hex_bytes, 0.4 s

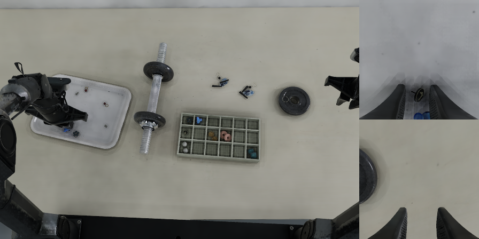R 433 749 336, 1 100 3, 93 0 -36, 26. L -340 838 313, 0 100 -2, 99 0 -12, 21. Camera 855, -1 93 36, 100 1 0

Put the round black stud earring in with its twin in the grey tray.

800800800800800800BF37FB8027F87FA81480FD7F
